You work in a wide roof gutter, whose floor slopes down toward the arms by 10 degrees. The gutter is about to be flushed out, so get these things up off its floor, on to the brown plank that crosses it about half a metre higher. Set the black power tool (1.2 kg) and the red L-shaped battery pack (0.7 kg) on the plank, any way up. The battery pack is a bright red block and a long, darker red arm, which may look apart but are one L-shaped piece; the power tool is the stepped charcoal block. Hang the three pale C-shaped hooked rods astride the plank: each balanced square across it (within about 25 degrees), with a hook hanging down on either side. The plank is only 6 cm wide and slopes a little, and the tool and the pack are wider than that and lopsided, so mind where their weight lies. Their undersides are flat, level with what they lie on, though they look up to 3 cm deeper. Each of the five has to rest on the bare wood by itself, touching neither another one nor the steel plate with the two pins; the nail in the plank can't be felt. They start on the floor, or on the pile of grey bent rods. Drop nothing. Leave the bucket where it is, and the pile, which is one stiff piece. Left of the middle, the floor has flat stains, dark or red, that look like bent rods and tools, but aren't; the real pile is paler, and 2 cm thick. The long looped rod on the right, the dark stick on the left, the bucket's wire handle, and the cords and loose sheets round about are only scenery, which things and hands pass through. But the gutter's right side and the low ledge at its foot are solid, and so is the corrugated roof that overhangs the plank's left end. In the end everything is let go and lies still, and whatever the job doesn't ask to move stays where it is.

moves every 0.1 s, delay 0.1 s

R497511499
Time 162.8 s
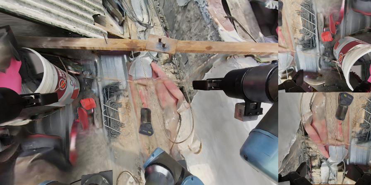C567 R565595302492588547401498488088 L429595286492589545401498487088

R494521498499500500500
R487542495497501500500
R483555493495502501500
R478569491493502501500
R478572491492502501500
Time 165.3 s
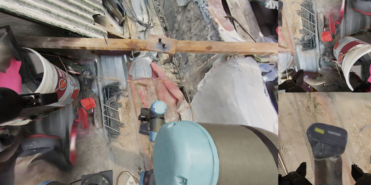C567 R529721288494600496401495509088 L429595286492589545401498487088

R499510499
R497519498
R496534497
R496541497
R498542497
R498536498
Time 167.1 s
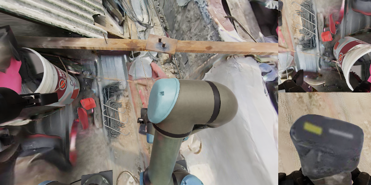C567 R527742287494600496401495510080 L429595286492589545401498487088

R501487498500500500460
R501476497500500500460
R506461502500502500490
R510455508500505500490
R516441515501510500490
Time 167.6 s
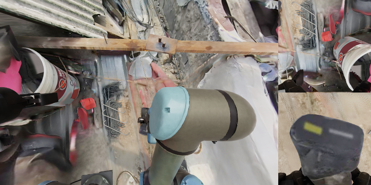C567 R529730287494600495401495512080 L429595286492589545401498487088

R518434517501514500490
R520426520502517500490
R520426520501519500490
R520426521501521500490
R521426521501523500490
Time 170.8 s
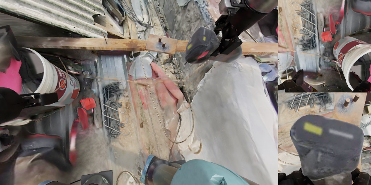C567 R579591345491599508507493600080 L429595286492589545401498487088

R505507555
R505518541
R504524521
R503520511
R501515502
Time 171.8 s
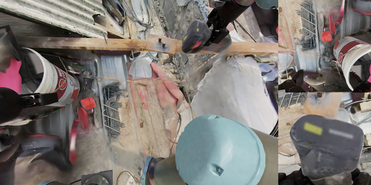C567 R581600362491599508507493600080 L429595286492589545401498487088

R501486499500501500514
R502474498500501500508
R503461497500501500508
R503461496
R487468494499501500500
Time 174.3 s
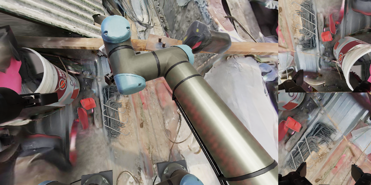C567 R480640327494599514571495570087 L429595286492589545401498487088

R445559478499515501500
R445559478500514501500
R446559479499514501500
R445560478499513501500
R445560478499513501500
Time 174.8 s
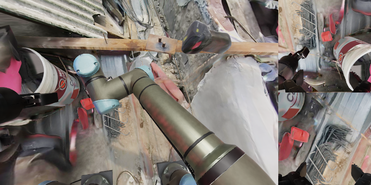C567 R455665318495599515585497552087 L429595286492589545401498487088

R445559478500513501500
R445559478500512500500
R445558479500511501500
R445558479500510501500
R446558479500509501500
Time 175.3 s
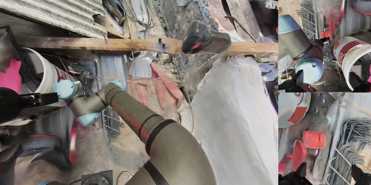C567 R430690309495599517593498536087 L429595286492589545401498487088

R446558478500509500500
R452552481499507500500
R458547483499505500500
R472535489
R480529491500502500500
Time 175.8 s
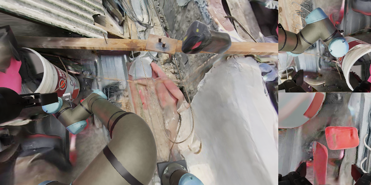C567 R409712301496599517596499526087 L429595286492589545401498487088

R492516495
R496509496
R500503498
R501503498
R501503498
R501503498
R501503498
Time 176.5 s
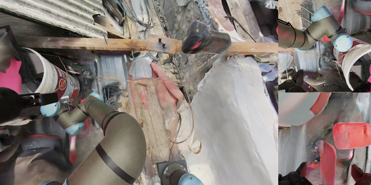C567 R407715301496598517597499525087 L429595286492589545401498487088

R501502499
hold
hold
R500510501500500500478
R500520503500500500478
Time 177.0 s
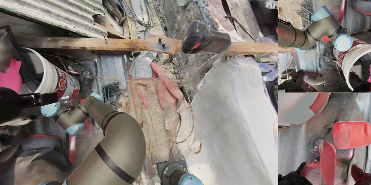C567 R407716300496599517597499525086 L429595286492589545401498487088

R500534505500500500479
R499539508
R499539508
R498534508
R499523506
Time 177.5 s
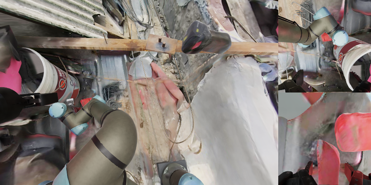C567 R407732302497599517597499525065 L429595286492589545401498487088

R499516505
R499506503
R499502502
R499499502
hold
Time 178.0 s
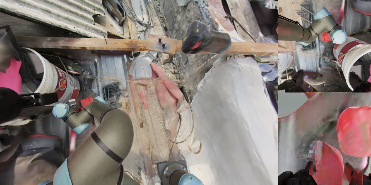C567 R406736304497599517597499525065 L429595286492589545401498487088

hold
R500499502
R500499501
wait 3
R499498500500500500460
R499496500500500500460
R500486498500500500460
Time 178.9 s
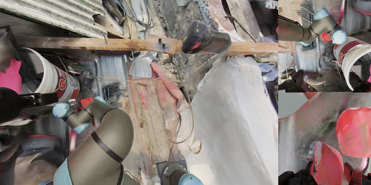C567 R406736304497599517597499525046 L429595286492589545401498487088

R501476496500500500460
R514468497500499500460
R525467499500498499460
R545460502500496499460
R553453504500494499490
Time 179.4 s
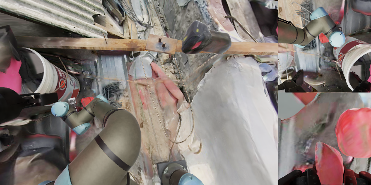C567 R414724303497599516596498527043 L429595286492589545401498487088

R562448504500493498490
R561448505500492498490
R563448504500491497490
R563449504500490497490
R563449504500489497490
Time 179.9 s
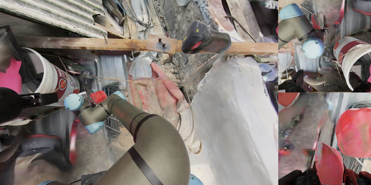C567 R442701304499599515592495540043 L429595286492589545401498487088

R563449504499489497490
R563449504499488497490
R563449503499487497490
R563449503499486497490
R563448504499486497490
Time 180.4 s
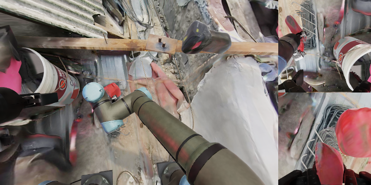C567 R471678306501599514582492557043 L429595286492589545401498487088

R563448504499486496490
R563449503499486496490
R564450503498486496490
R564451503498485497490
R565451504498485497490
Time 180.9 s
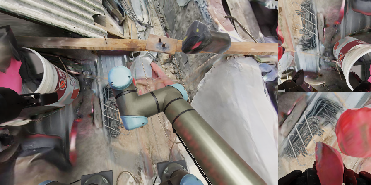C567 R499656307504599511567489574043 L429595286492589545401498487088

R564450505499485497490
R565450505499485496490
R565451505499485496490
R565451505498484496490
R565451505498485497490
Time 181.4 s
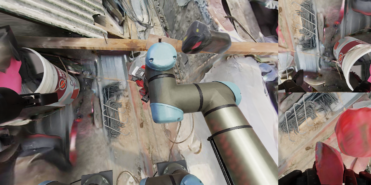C567 R528634309507599510546488588043 L429595286492589545401498487088

R565450504498485497490
R565451504498486497490
R564450504498485497490
R564450504498486497490
R565451504498486498490
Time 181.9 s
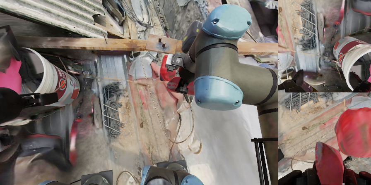C567 R557612310509599508524490597043 L429595286492589545401498487088

R566453505498487498490
R570461507498487498490
R573467509498488498490
R576476510498488498490
R577480511498489498490
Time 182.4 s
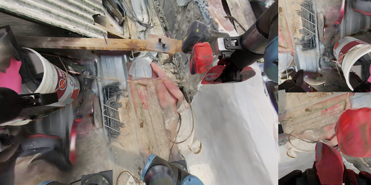C567 R589595313511599506504493600043 L429595286492589545401498487088

R578486512498489498490
R579488513499490499490
R579490513499491499490
R578491514499493500490
R569492513499494500490
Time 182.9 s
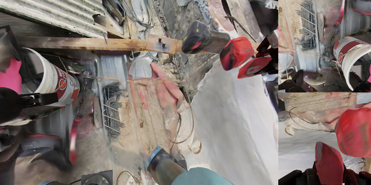C567 R624590319512599506489495599043 L429595286492589545401498487088

R561494512499495500490
R543494510500497500490
R532495510
R514496505
R506499502
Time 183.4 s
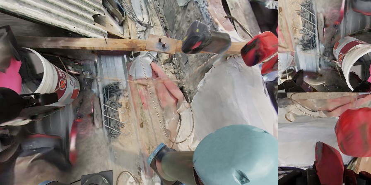C567 R643587324511599506485496599043 L429595286492589545401498487088

hold
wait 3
R502495513
R504491526
R505492549
R504497559
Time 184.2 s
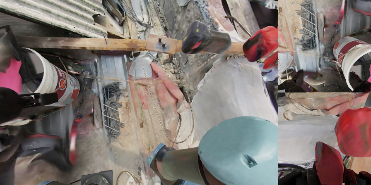C567 R644585331511599506485496599043 L429595286492589545401498487088

R504509556
R504519543
R503525522
R502521512
R501515502
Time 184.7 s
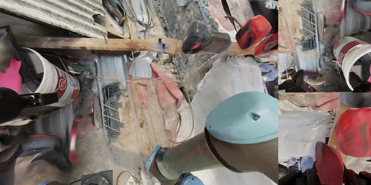C567 R646592348511599506485496599043 L429595286492589545401498487088

R501509501
R500504501
hold
hold
hold
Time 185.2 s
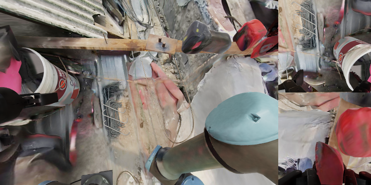C567 R646594349511599506485496599043 L429595286492589545401498487088

R499488499500500500523
R497476499500499500523
R491458496500498500523
R487452495499498500514
R471458488499495500500
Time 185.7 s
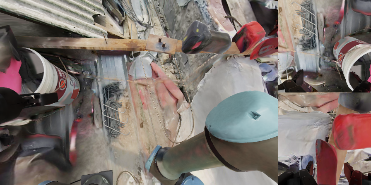C567 R644581347511599507483495598066 L429595286492589545401498487088

R460471484499493501500
R441492475499488501500
R433501472499486500500
R427516470499483500500
R429520471499482500500
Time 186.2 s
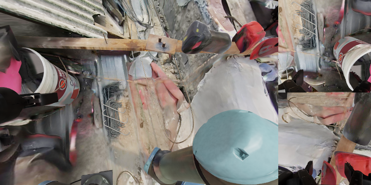C567 R619576337510599507467497594065 L429595286492589545401498487088

R431529472499480500500
R431531472499479500500
R433537474499477500500
R434539475499476500500
R437544476499475499500
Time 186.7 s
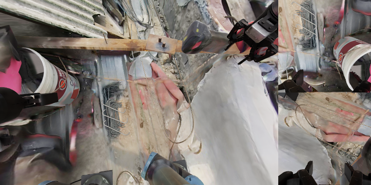C567 R589590325508599509437498578065 L429595286492589545401498487088

R439546477499474499500
R442551478499473499500
R444554480499472499500
R446558481499472499500
R448559482499471499500
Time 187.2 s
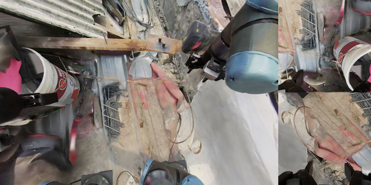C567 R563613316505599511411500546065 L429595286492589545401498487088

R448559482499471499500
R448558482500471498500
R446557481500471498500
R446557480500470498500
R444555479500470498500
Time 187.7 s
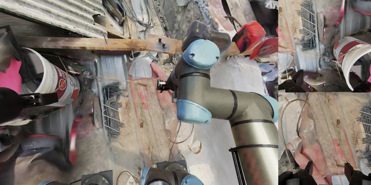C567 R539639308503599513400503502065 L429595286492589545401498487088

R444555479500471498500
R444555479500472498500
R445556479500472498500
R445556478500473498500
R446556478500473497500
